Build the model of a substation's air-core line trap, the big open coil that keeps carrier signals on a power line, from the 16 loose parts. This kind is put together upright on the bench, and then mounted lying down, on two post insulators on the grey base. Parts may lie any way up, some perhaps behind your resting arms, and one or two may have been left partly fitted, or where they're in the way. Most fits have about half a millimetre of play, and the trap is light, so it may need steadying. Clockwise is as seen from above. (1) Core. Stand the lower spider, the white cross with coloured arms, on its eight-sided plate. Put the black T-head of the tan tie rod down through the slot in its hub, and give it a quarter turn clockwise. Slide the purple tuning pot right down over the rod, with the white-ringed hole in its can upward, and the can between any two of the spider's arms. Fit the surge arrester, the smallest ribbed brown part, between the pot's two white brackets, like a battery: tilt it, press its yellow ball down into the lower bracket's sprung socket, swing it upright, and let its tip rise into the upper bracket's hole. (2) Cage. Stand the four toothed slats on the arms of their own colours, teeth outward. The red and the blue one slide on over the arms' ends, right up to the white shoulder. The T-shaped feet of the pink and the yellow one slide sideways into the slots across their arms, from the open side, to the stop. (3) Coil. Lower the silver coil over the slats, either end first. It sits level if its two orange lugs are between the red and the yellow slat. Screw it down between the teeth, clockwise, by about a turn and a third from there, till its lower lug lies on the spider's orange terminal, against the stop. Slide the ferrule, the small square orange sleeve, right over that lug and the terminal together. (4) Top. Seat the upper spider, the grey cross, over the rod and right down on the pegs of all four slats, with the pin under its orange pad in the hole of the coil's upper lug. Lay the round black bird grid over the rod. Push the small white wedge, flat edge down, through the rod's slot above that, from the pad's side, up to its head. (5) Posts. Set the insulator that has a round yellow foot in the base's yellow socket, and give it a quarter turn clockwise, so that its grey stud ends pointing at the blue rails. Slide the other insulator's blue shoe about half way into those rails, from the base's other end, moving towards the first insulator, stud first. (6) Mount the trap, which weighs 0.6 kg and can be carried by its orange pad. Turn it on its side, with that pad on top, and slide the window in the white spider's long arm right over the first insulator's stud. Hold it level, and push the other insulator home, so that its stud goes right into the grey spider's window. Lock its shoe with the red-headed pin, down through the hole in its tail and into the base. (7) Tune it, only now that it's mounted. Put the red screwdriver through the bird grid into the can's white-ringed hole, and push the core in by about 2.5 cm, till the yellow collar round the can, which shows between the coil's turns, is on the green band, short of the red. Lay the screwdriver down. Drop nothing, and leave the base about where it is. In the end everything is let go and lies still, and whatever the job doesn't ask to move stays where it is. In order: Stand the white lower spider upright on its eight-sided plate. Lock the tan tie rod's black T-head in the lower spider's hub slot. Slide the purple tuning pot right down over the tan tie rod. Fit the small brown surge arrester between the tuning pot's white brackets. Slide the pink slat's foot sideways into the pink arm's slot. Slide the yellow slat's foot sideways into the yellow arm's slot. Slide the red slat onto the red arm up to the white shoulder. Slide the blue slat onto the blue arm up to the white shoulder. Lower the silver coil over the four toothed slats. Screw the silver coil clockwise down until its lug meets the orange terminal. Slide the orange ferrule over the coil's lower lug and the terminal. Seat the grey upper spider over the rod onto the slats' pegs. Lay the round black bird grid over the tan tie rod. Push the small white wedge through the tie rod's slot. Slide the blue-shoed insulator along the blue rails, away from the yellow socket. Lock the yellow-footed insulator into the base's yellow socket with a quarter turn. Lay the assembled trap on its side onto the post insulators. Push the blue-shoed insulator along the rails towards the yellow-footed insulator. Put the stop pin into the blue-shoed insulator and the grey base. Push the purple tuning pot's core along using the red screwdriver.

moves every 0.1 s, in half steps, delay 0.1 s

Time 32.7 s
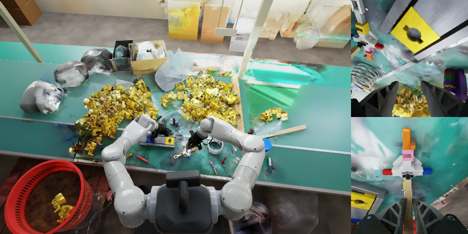C557 R516805384452585480538499407011e590715342 L491801412566574514448531580032e418726336

R498506499
R498506499
R498506499
R497508501
R497506501
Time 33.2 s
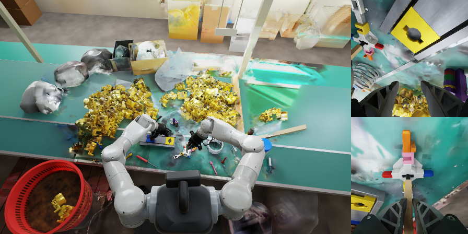C557 R516807384452585480537499407011e589716342 L491801412566574514448531580032e418726336

hold
hold
hold
R500506500
R500512500
R501514498
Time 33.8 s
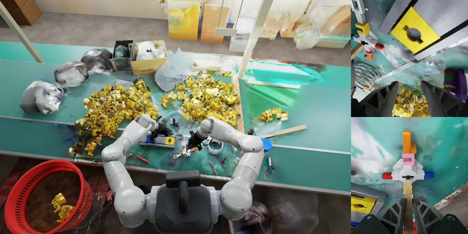C557 R515808384451585480537500407011e589717342 L491801412566574514448531580032e418726336

R501512498
R500510500
R500508500
R500504500
hold
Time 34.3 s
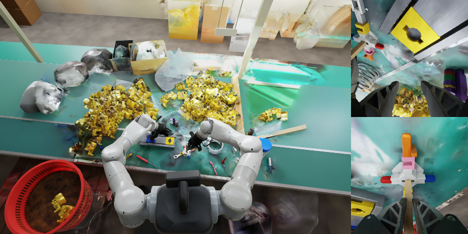C557 R515810384451585480537500407011e588718342 L491801412566574514448531580032e418726336

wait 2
R501502498500508500491
R500502500500516500491
R501502498500532500491
R501502498500544500491
R503502492498546499491
